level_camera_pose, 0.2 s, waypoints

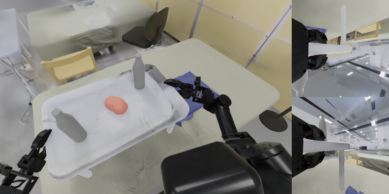R 115 627 577, -94 -2 34, -1 100 2, 41. L -447 629 269, 23 -2 97, 1 -100 -3, 41. Camera 999, 0 79 61, 100 0 0
R529657394406498534499600502041 L388657317523498597501400497041

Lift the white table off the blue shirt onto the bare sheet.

R521659384407499537499600502000 L383660305527500596502400499000
